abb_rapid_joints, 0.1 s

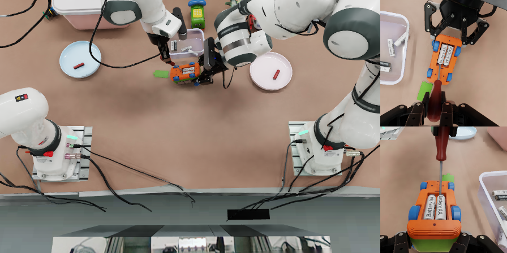R joints 56 21 0 -134 125 152 -154, 284 -33 47, 2 72 -69, 100 -3 0, 61. L joints 25 41 -80 -127 41 129 -4, 299 72 156, -11 -12 -99, -97 -21 13, 23. Camera -242 -14 1030, 28 0 -96, -2 -100 -1
T_ROB_R: MoveAbsJ [55.8,21.3,0.0,-134.4,125.5,151.9,-154.1], vmax, fine, tool0;
T_ROB_R: g_MoveTo 61.0;
T_ROB_L: MoveAbsJ [24.8,41.3,-80.4,-126.8,41.0,128.5,-4.1], vmax, fine, tool0;
T_ROB_L: g_MoveTo 23.4;

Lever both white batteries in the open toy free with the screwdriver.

T_ROB_R: g_MoveTo 21.2;
T_ROB_L: MoveAbsJ [30.7,42.3,-82.2,-132.5,43.4,134.9,-3.2], vmax, fine, tool0;
T_ROB_L: g_MoveTo 0.3;
